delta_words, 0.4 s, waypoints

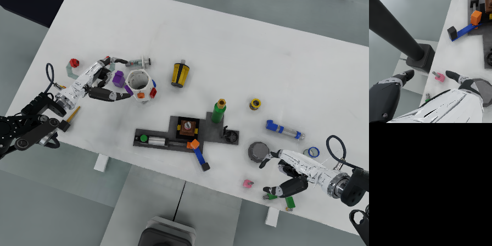R 182 631 43, -68 69 -25, -1 34 94, 50, tips 0 94 197, -1 172 206, -11 117 143, -31 122 144, -48 129 144. L -176 633 310, 97 20 12, -12 -2 99, 90, tips 25 76 196, 26 189 207, 31 119 145, 50 121 142, 66 128 140. Camera 760, -2 96 27, 100 2 0

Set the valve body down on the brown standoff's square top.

R right 0 tipaway 0 open 4t500501500i500500500 L down 12 near 5 tipnear 1 ccw 1 open 5t500500500i500500500r500500500
